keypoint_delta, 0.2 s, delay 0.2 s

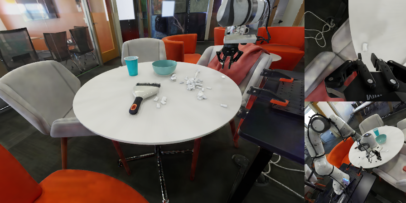R 422 281 785, 1 100 -1, -97 1 23, 30. Camera 347, -3 54 84, 100 6 0

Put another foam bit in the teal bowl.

R503520498493500506501499502
